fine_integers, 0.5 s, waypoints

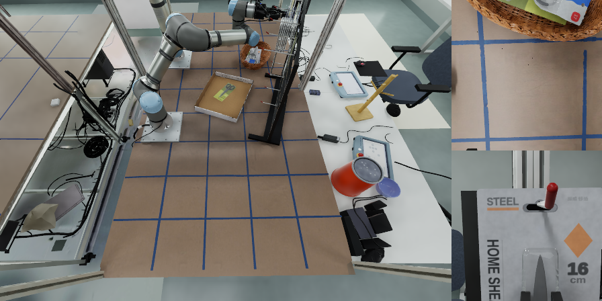R 772 56 475, 96 -28 0, -28 -96 0, 16. L 469 371 354, 0 0 -100, 0 -100 0, 87. Camera 433 -1113 997, -1 48 -87, 100 -1 -1
77172,5587,47493,20709,-2944,20759,1590,46885,37073,35367,31368,-1,-13,8748

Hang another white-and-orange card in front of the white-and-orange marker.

77951,5288,47577,20721,-2901,20822,0,46915,37168,35393,31367,-9,-17,8746
